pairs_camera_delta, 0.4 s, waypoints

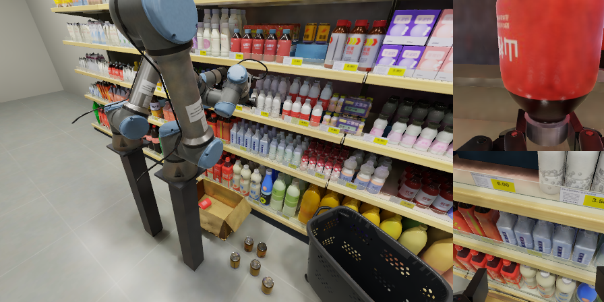R 86 -235 1056, 15 17 97, 96 21 -18, 88. L 66 -507 1257, 70 -44 57, -71 -38 59, 33. Camera 1298, 0 -84 -54

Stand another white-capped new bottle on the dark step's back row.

R: position x=+39 y=+73 z=-40 rotation rx=-25.6 ry=+1.8 rz=+20.4 grip=-1 | L: position x=+60 y=-40 z=+63 rotation rx=+0.0 ry=+0.3 rz=+0.1 grip=-33
